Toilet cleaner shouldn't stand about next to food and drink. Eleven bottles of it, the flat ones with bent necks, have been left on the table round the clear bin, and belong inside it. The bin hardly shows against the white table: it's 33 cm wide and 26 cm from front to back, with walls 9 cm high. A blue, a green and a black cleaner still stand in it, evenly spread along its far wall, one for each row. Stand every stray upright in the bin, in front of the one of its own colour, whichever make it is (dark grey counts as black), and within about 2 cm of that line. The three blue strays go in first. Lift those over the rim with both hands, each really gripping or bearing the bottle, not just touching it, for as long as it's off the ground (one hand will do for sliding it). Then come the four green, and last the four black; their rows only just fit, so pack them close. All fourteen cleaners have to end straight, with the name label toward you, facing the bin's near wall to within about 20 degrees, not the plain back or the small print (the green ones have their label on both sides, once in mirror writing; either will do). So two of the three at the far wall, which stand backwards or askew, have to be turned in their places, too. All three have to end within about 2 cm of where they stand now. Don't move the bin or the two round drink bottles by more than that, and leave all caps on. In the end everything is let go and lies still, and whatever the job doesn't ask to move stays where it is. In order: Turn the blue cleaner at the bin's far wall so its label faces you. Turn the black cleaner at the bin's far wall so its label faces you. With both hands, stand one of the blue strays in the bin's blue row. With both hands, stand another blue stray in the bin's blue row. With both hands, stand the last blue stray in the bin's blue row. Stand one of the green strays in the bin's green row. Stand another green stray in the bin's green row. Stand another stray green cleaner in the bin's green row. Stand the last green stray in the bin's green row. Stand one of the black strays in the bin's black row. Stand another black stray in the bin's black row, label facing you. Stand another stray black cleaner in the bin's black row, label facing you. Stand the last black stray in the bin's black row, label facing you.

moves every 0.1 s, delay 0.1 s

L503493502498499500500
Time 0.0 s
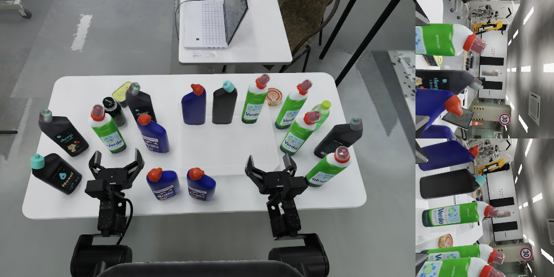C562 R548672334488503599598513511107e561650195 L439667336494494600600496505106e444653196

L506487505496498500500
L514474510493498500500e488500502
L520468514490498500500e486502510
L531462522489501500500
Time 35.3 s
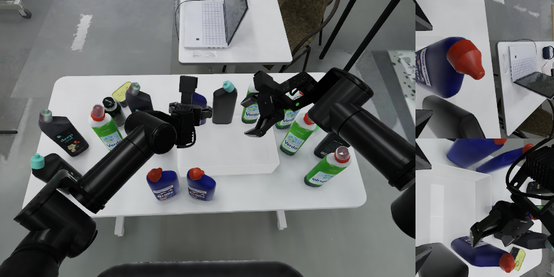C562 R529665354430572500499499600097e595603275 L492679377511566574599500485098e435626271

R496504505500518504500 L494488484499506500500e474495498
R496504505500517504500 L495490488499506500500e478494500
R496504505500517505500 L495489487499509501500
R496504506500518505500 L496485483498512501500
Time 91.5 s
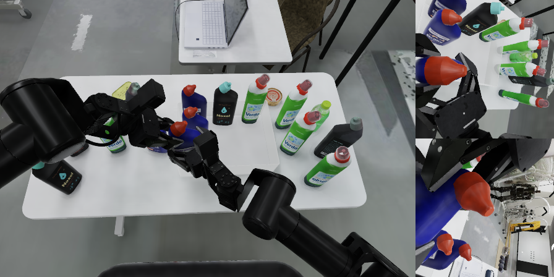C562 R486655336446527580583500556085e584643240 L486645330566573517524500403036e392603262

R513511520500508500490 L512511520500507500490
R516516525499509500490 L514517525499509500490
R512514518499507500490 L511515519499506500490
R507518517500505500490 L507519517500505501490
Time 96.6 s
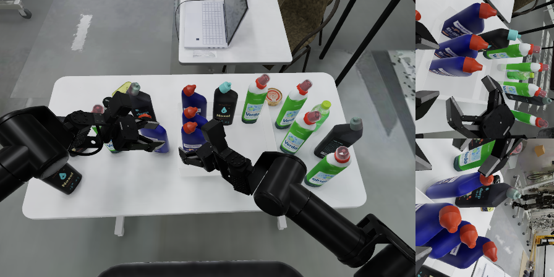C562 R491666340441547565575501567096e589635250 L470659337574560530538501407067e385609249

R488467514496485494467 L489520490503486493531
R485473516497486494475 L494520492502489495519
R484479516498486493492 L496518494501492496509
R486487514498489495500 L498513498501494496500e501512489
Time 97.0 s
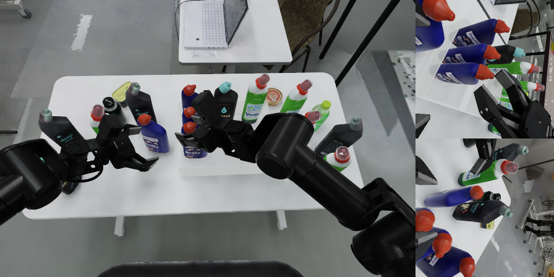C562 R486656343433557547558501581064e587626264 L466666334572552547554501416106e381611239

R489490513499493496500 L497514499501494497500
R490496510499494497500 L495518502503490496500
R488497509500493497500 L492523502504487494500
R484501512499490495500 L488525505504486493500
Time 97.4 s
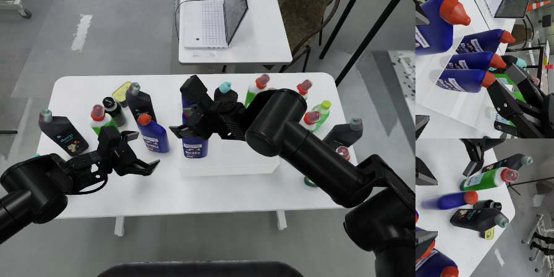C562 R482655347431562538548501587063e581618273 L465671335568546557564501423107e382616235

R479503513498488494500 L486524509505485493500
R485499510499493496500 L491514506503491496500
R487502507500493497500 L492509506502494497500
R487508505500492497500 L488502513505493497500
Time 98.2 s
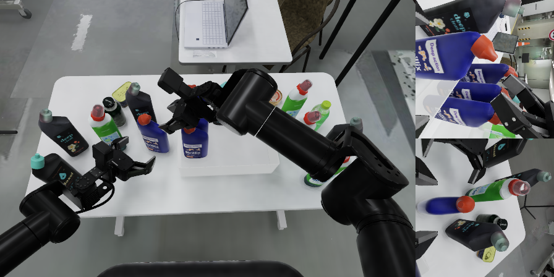C562 R472660352432571519528501596063e568609283 L457680341556531577581500441107e387626230

R495504500501497499500 L495498506502498499500
R495505499500497498500 L494497507502497499500
R495505500500497498500 L495499507502497499500
R494504501500497499500 L495499507502497499500
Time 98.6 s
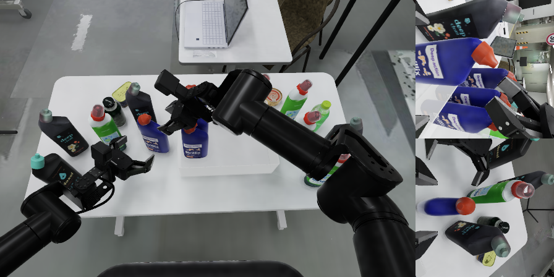C562 R471662352433572517525500597063e566609283 L455680343554529579583500444107e388627230

R495504501 L495499506
R497501500 L497498504
L498498503
L500498502
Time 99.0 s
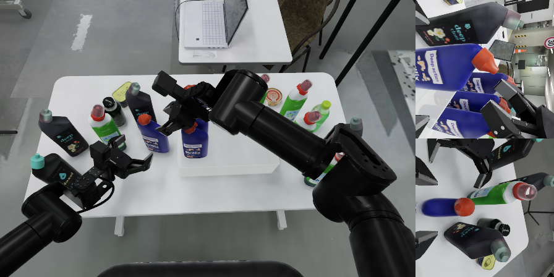C562 R469664352433573516523500597063e564608284 L454681344552529580584500446107e389627230

L500497502
L500497502
L499497502
L500498502
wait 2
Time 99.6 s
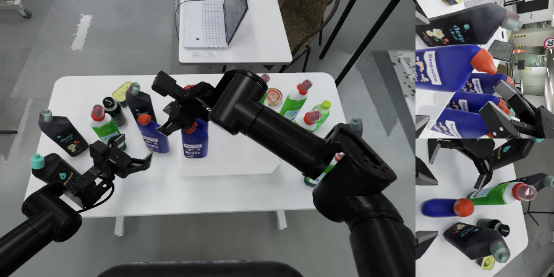C562 R469664352433573516523500597063e563608284 L454680345552528581584500446107e389628230

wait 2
R492509503500499500500 L506503510
R484518504 L513506519500499499500
R477525503499499499500 L519508525
R474527502 L520511526
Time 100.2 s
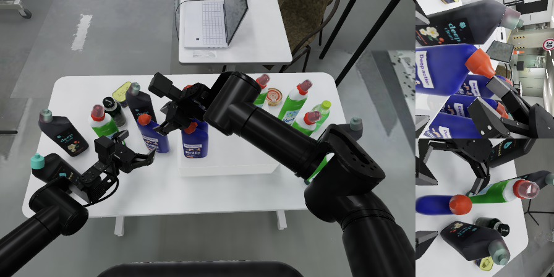C562 R466668354433573516522499598063e558609284 L456681350552527581584500447107e393630234

R477524501 L517509523
R482519499 L513507519
R491511499499499500460 L507504510500499501460
R496505498499499500460 L503502502500499501460
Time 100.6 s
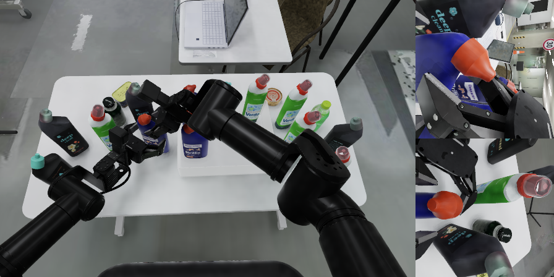C562 R458676354433573515521500598058e547610283 L462684359551527582585500447103e401635240

R501500502501500500460 L501502499500500500460
R501500500500500500462e500504498 L499502499500500500460
R501500500500500500462 L499502499499500501460
R500500500499501501462 L499502499499500501460
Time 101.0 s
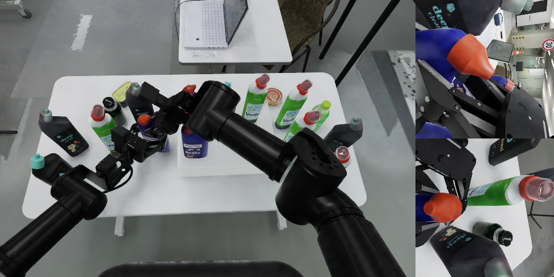C562 R457676354434573514520499598039e546609283 L463684359551527582585500447084e402635241

L499502500
hold
R500493501 L499495500
R500486501 L499488500
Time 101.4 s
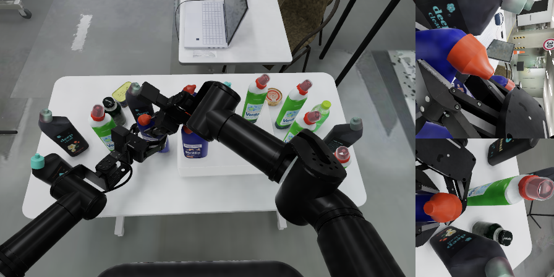C562 R457676354433573514521500598039e546609283 L463684359551528581585500447084e401634241

R500474501 L499475501
R500464503 L498466502
R499455504 L497457503
R499452504 L497453503
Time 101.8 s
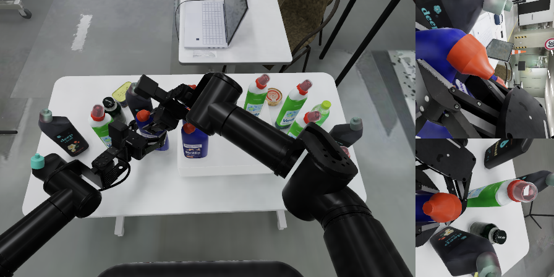C562 R458668353434574514521501598039e549606284 L463676358551529581584499447084e397631240

R499455504 L498456504
R499460504 L498462504e491491499
R499476503 L498477503e496497498
R499488502 L498490502
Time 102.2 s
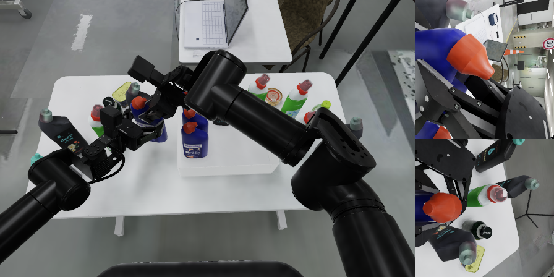C562 R458653354434573514521500598039e552601287 L463661358551528581584500446084e392626240

R500496501 L499498500
R500497501 L499498501
R500497501 L499498501
R500496501e502495502 L499498501
R500497501e502495502 L499498501
R500498501
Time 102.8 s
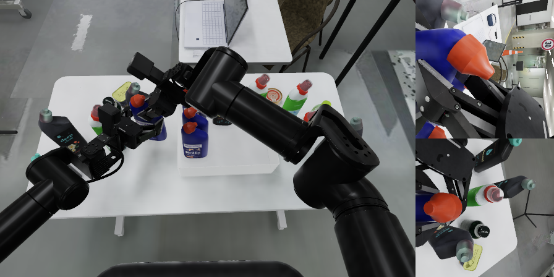C562 R458652354433573514521500598039e552600287 L463660359551528581585500447084e392626240

hold
hold
R502490501500499500490 L501491500500499500490
R504481501500498500490 L503482500
R509465501501497500490 L508466501501497500490
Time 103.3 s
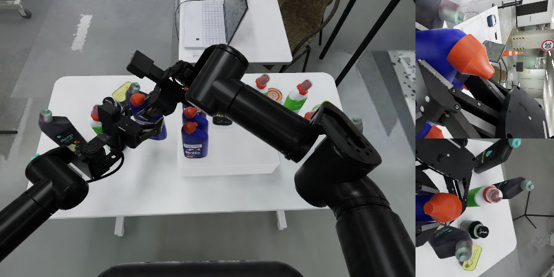C562 R458650354433573513520500598039e553598288 L463658359551528582585499447084e391626240

R513454501501496500490 L512455501501495500490
R520447500501495501490 L518448500501495500490
R525446499501495501490 L523447499501495500490
R534452495501495500490 L532452495501495500490
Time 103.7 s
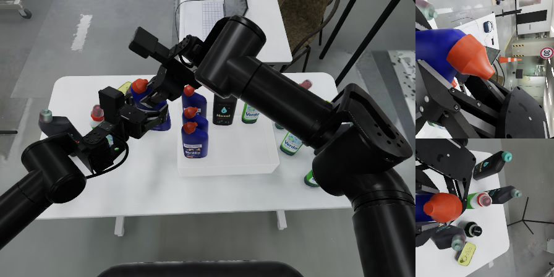C562 R464633353433573509513500599039e560590289 L469641358545529585589499454084e391623243

R539456493501495500490 L538457493502495500490
R540469492500496501490 L538470492501496500490e527513519
R537479492500497501490 L535480492501497499490e528514516
R530487493500498500490 L529487492
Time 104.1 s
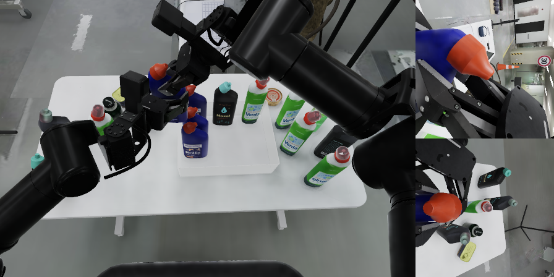C562 R478619350432573504506500600039e573582288 L483627356538528588592500460084e399626251

R525490494500498500490 L524491493500499500490
R523494495 L522495494500498500490
R525497494500499500490 L524498493
R525499493500498500490 L524500493500498500490
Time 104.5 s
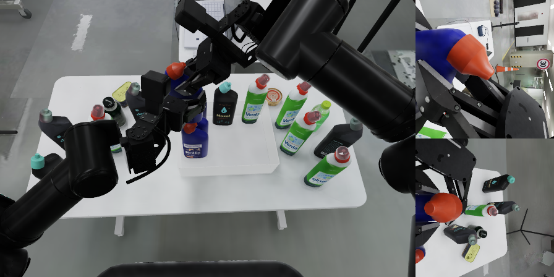C562 R488616348432573502503500600039e582581286 L493623353536527589593499463084e407629256

R530504491500497500490 L528505491500497501490
R534509490499496500490 L533510489500497501490
R532511491499497500490 L530512490499497500490
R528518491499497500490 L526519490499496500490
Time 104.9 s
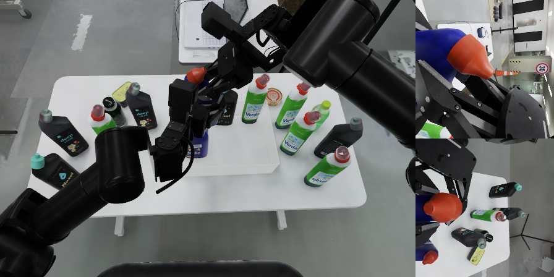C562 R499617344432573499498499600039e591582282 L504625350531527591595500467084e417633258

R525525491499495500490 L524526491500495500490
R523528491499495500490 L522529491499495500490
R518531492499496500490 L516533491498495500490
R513535493499495500490 L512537493499495500490
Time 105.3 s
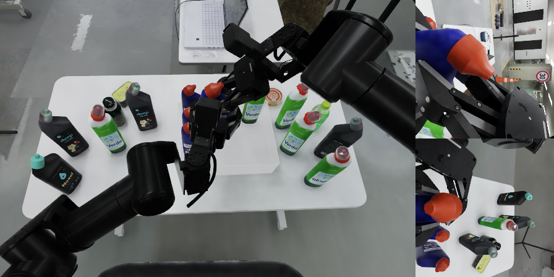C562 R508625341432573495490498600039e598586277 L512633347525526593597500475084e426638256

R511539494498495500490 L510540493499494500490
R508526495498497500490 L506527494498497501490
R504526496498497500490e498516498 L503527495498497501490
R502531498499495501490e495519499 L501532497500495500490
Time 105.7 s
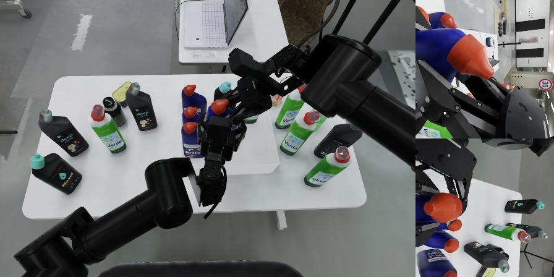C562 R512637339433573490483499599039e599591275 L515645346518527594598500481084e431642252

R503541496498496501490 L502542495499494500490
R503527497 L502528496499497500490
R502526497498498500490 L501527496499497500490e504502498
R501531498499495500490 L499532498500495500490e507502497
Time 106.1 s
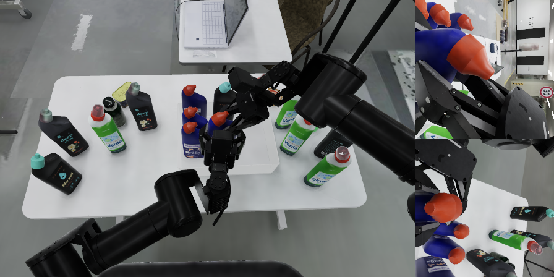C562 R512649338433573485477499597039e597597275 L516656345512527596599499487084e435645248

R502540496499495500490 L500541496499495501490
R502525497 L501526496499497501490
R502524497498498500490 L501526496498497501490
R501525498499497500490 L500526498500497500490
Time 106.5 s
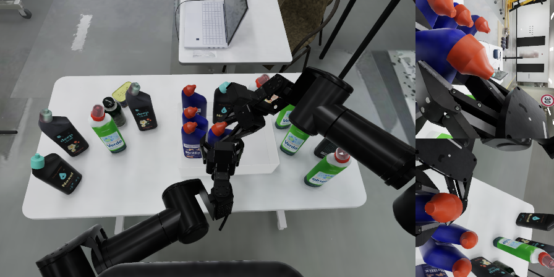C562 R513660338434573481471499596039e594602276 L515667344507527596600500493084e438646246

R501528497 L500529496499497500490
R501523498 L500524497e505499502
R501519499499500500490 L500520498e503498505
R500515500 L500516499
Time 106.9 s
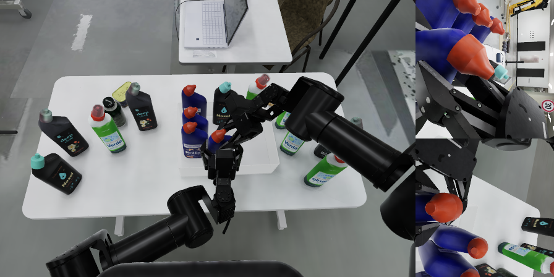C562 R513669337435573479468499595039e591605276 L516677344503527596600499497084e441647245

R501512499 L500513499
R501510499 L501511499
R501509499 L500510498
R500509499 L500509498
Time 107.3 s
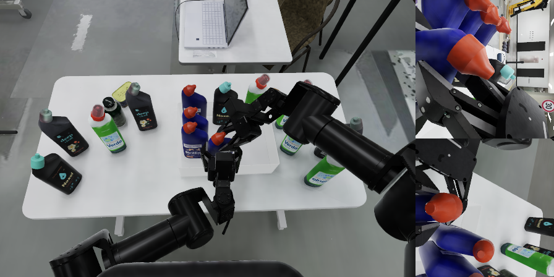C562 R513673337435573479468499595039e589607276 L516680344503527596600499497084e442647246

R501509499 L500510499e501497506
R501509499 L500510499e501497507
R500506500 L500507499
R500504500e497506499 L499504499
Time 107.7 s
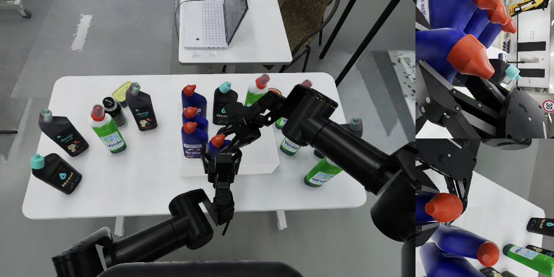C562 R513675337435573479468499595039e588608276 L516683344503527596600499497084e443646247

R501502500 L500503499
L500502499
hold
hold
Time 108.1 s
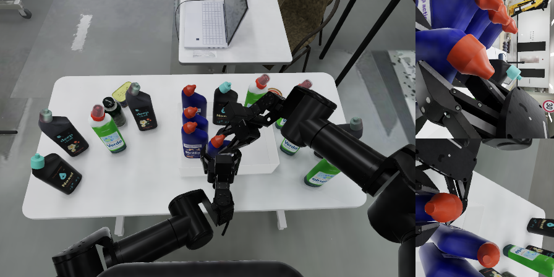C562 R513676337435573479468499595039e588609276 L515684344503527596600499497084e443646247

hold
hold
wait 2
R500501500500499500514
R500501500500499500509
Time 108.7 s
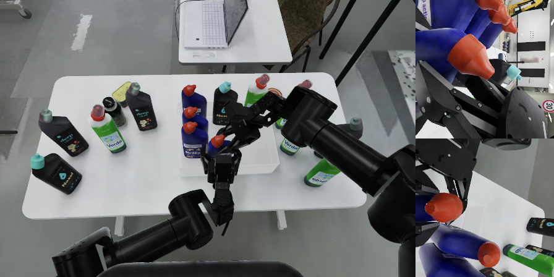C562 R513676337435573479468500595039e588610276 L516684343503527596600499497084e443646247

R500501500500500500507
R498500499
R498500498
R499500499
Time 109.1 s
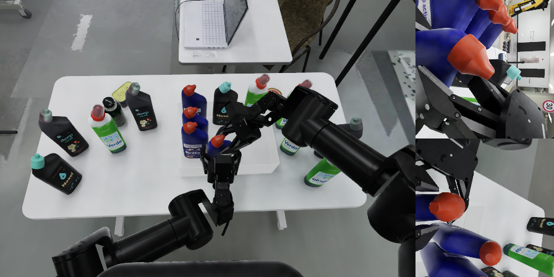C562 R514676337435573479469500595047e588609276 L515684343503527596600499497084e443646247

R505494501
R511488503
R516481506
R518479507
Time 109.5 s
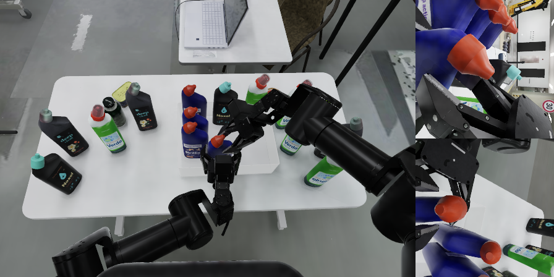C562 R516673338435573478468500595047e589608275 L515684343503527596600499497084e442646247

R515482506 L494500498500503502490
R512485505 L488499497500506504490e474494508
R506491503 L477499496500509503490e459492506
R502496502 L474499496501510502490
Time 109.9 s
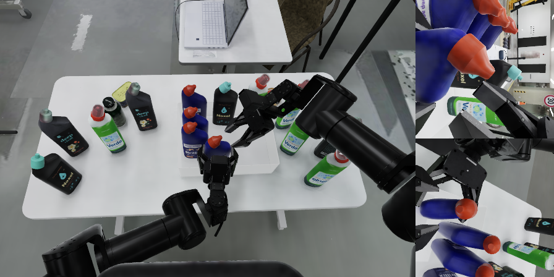C562 R522667340435573478468500595047e592606275 L512684343508528596600501491084e436645248

L478499497501507501490
L484499496500507501490
L487499496500507500490
L487499497501505500490
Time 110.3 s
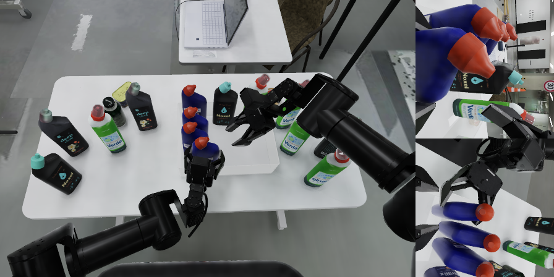C562 R522667340435573479468500595047e592605275 L503684341518528594598503480084e423643247

L491499497500504500490
L494499496500504500490
L495499497500503500490
L495499498500503499490
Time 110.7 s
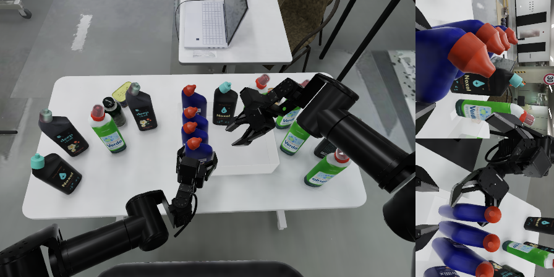C562 R522667340435573479468500595047e592605275 L499684340523528593597502475084e417641246

L495500499500503498490
L494500499500502498490
L496500498
L499500498
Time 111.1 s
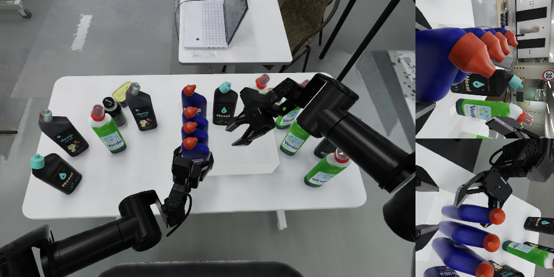C562 R522667340435573479468500595047e592605275 L497684340527527593596501472084e414640245

L501500498
L502500498499501499514
L502500499500501499513
L502500499500500500512
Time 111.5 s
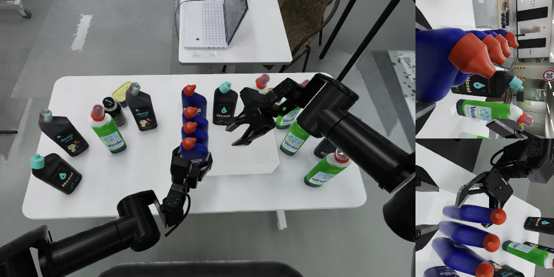C562 R522667340435573479468500595047e592605275 L496685340527528592596500472089e413640245

L505494500
L505494500
L503496501
L502497501
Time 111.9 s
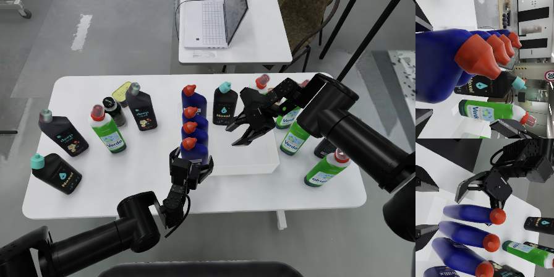C562 R522667340435573479468500595047e592605275 L496685340526528592596500472097e413640245

L501498501
hold
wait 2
R503500500500504500500 L496495487
R506500500500509501500 L492492475
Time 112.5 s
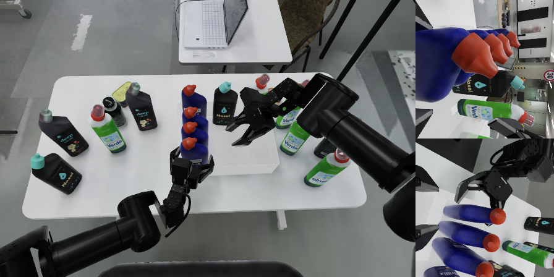C562 R522666340435573479469499595047e593605275 L496684339527527592596500472097e412640245

R512500500499514502500 L491496471
R515502499499518502500 L492498475
R516502499499519502500 L490498481498500501500
R516502498499519503500 L486498484496500501500
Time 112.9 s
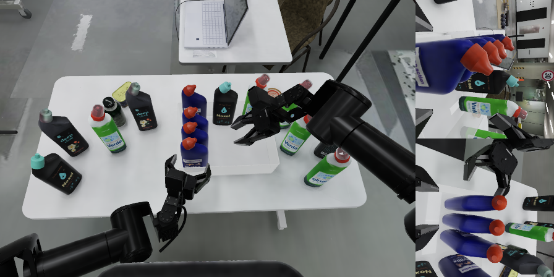C562 R525665341429570494491499600047e601604269 L493680330527527592596500472097e406638241

R516502499499519503500 L482498488495500501500
R517503497499518502500 L480498492495499502500
R515503497500517502500 L472495496495498502500
R514503498500516502500 L466492498495497502500
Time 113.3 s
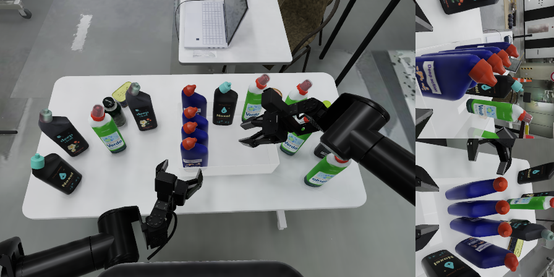C562 R531665342427567516521499598047e610604260 L485679325526535590596499473097e398633238

R511503497500512501500 L469492501496497502500
R510503498500510501500 L470491504497497501500e483487491
R509502499500511501500 L466490506498496501500e482486490
R510503498500512501500 L462491506498495501500
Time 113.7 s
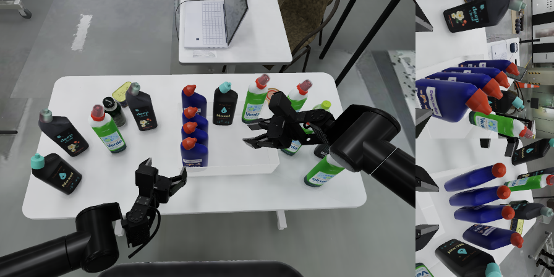C562 R535665343430565530538499592047e615604255 L472675326521539589597500477097e390627235

R507502497500508501500 L475495504498497501500
R509503498500510501500 L476493506499497501500
R512502500500515501500 L471491509499496500500
R510503497500511501500 L475492509500497500500
